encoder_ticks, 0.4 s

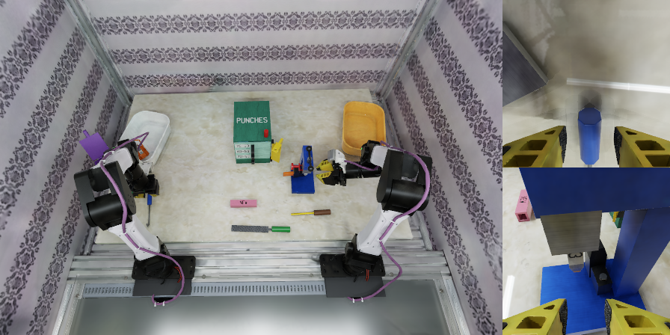R joints -14 107 57 -50 -66 -101, 304 -226 84, 16 90 -40, 98 -18 0, 26. L joints 18 101 59 -53 0 12, 256 396 22, -8 -2 -100, 12 -99 1, 34. Camera -162 3 957, 49 1 -87, -1 -100 -2
1890,3260,2691,1479,1294,901,26,2258,3196,2723,1441,2048,2190,34

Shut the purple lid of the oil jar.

1890,3259,2691,1479,1295,901,27,2235,2976,2651,1436,2006,2314,34
